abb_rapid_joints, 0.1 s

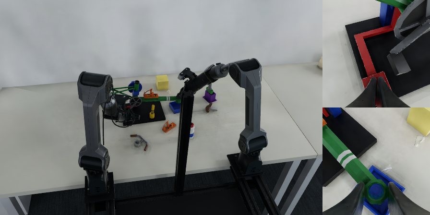R joints 12 111 -64 62 30 -84, 411 -108 91, 37 52 -77, 74 -66 -9, 26. L joints -21 103 -29 0 -24 -1, 345 172 48, 65 -23 -72, -33 -95 0, 0. Camera -688 184 1000, 74 -13 -66, -16 -99 2
T_ROB_R: MoveAbsJ [12.4,110.6,-63.5,61.5,30.4,-84.0], vmax, fine, tool0;
T_ROB_R: g_MoveTo 25.8;
T_ROB_L: MoveAbsJ [-21.5,103.2,-29.5,0.1,-23.6,-0.9], vmax, fine, tool0;
T_ROB_L: g_MoveTo 0.0;

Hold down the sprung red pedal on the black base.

T_ROB_R: MoveAbsJ [12.2,111.8,-63.0,63.2,30.9,-84.7], vmax, fine, tool0;
T_ROB_R: g_MoveTo 0.0;
